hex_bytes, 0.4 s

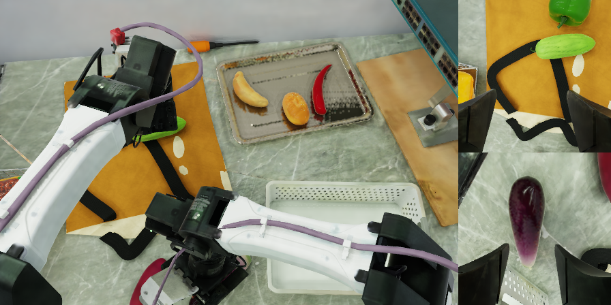R -31 750 139, -14 95 -28, -72 10 69, 57. L -187 622 390, -33 74 59, 94 22 25, 87. Camera 804, -1 89 46, 100 1 0

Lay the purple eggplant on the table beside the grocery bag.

8D97725148127F67F5000803802802800800800002
